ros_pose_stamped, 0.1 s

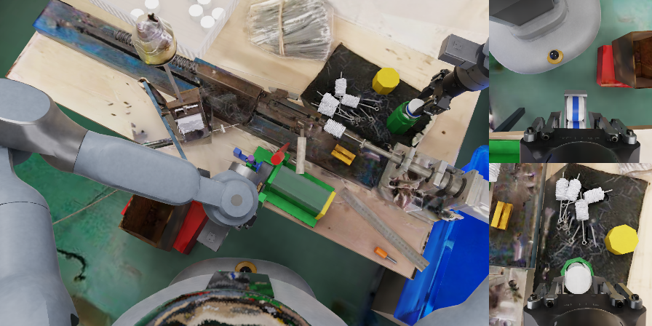R 536 -393 133, 5 17 -98, 96 -29 0, 41. L 255 19 64, 5 -3 -100, 46 89 0, 41. Camera 116 -6 1044, 27 2 -96, 7 -100 0
right_pose: {position: {x: 0.5360, y: -0.3935, z: 0.1330}, orientation: {x: -0.801, y: -0.592, z: -0.069, w: 0.052}}
right_gripper: {position: 0.0406}
left_pose: {position: {x: 0.2549, y: 0.0186, z: 0.0639}, orientation: {x: 0.236, y: 0.971, z: -0.009, w: 0.029}}
left_gripper: {position: 0.0410}

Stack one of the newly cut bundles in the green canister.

right_pose: {position: {x: 0.5374, y: -0.3900, z: 0.1241}, orientation: {x: -0.801, y: -0.591, z: -0.072, w: 0.053}}
right_gripper: {position: 0.0296}
left_pose: {position: {x: 0.2545, y: 0.0195, z: 0.0515}, orientation: {x: 0.234, y: 0.972, z: -0.007, w: 0.027}}
left_gripper: {position: 0.0392}
